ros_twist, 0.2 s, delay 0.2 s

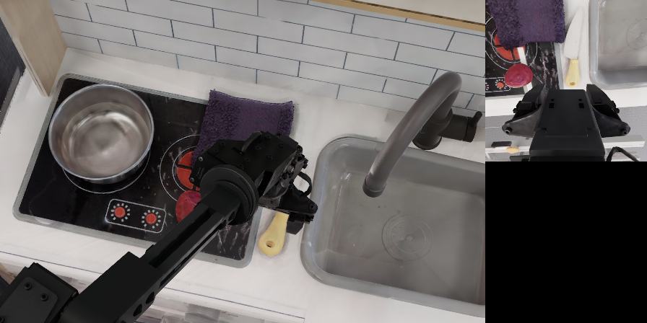R 269 -87 80, 2 0 -100, -5 -100 0, 56. Camera 5 -131 848, 38 10 -92, 25 -97 0

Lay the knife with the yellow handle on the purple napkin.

twist: {linear: {x: 0.003, y: 0.005, z: 0.005}, angular: {x: 0.00, y: -0.01, z: 0.00}}
gripper: {position: 0.056}
